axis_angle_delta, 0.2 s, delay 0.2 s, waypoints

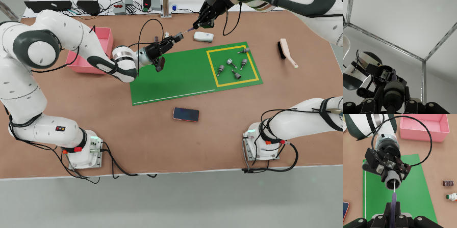R 431 -118 431, 3 59 -80, 100 1 5, 10. L 425 -37 366, 11 -86 50, 89 -14 -44, 32. Camera -174 26 1018, 31 -2 -95, -4 -100 1

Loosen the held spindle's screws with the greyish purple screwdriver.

right position: -0.7 -0.5 -0.2; rotation: 0.10 -0.83 0.54 11.6; gripper: 0.0
left position: -0.8 -0.6 0.4; rotation: -0.12 0.81 -0.58 18.4; gripper: 0.0
